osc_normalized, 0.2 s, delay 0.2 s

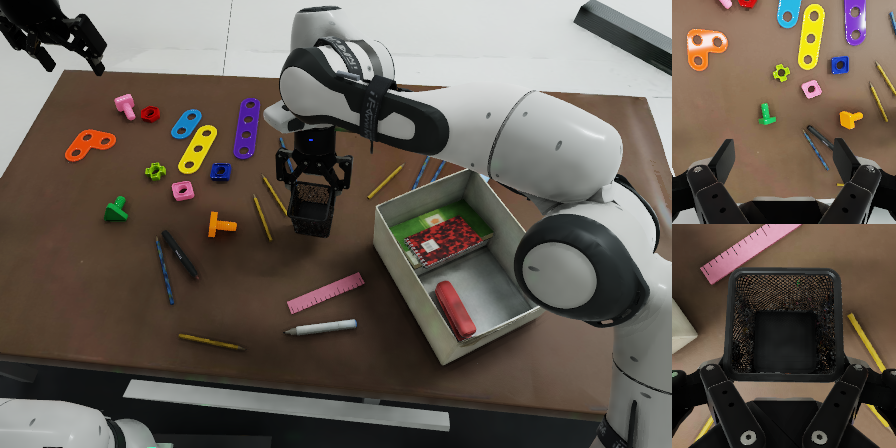R 469 63 122, -41 3 -91, 8 100 0, 76. L 558 464 340, 3 -1 -100, -7 -100 1, 87. Camera -8 -38 847, 51 6 -86, 9 -100 -2

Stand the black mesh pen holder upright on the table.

[0.001, -0.004, -0.056, 0.000, 0.046, 0.000, 0.20, 0.000, 0.000, 0.000, 0.000, 0.000, 0.000, -0.99]
